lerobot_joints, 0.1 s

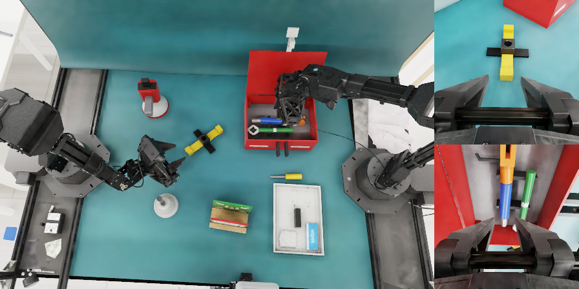R joints -35 2 28 8 52 137, 181 -156 112, -1 19 -98, -100 -8 -1, 31. L joints -22 8 63 -76 -53 22, 48 148 58, 58 -64 -51, -74 -67 0, 43. Camera -254 9 988, 34 2 -94, 5 -100 0
{"right_j1.pos": -35.2, "right_j2.pos": 1.6, "right_j3.pos": 27.8, "right_j4.pos": 7.9, "right_j5.pos": 52.1, "right_j6.pos": 137.0, "right_grip.pos": 48, "left_j1.pos": -21.6, "left_j2.pos": 7.6, "left_j3.pos": 62.9, "left_j4.pos": -75.9, "left_j5.pos": -52.6, "left_j6.pos": 21.9, "left_grip.pos": 69}

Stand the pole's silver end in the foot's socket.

{"right_j1.pos": -36.6, "right_j2.pos": 3.5, "right_j3.pos": 32.3, "right_j4.pos": 9.2, "right_j5.pos": 46.0, "right_j6.pos": 136.2, "right_grip.pos": 48, "left_j1.pos": -21.8, "left_j2.pos": 8.0, "left_j3.pos": 62.8, "left_j4.pos": -75.8, "left_j5.pos": -52.7, "left_j6.pos": 21.3, "left_grip.pos": 69}
